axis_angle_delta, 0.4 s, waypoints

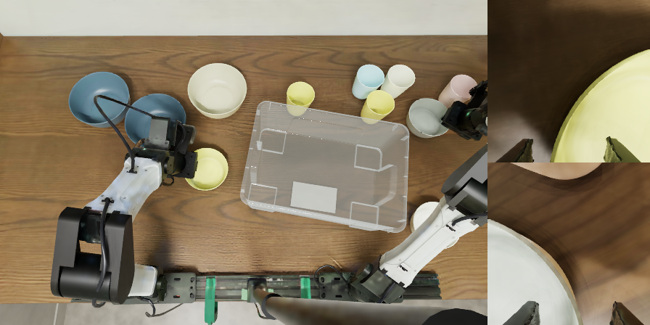R 437 -548 44, 37 -4 -93, -47 -87 -15, 35. L 318 183 44, 32 -21 -92, -23 -96 14, 37. Camera 25 40 904, 32 -1 -95, 0 -100 1

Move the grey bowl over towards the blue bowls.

right position: -0.4 0.3 -1.2; rotation: 0.57 0.82 0.02 0.9; gripper: 0.0
left position: -1.0 -0.1 -1.5; rotation: -0.33 0.91 0.25 1.9; gripper: 0.0
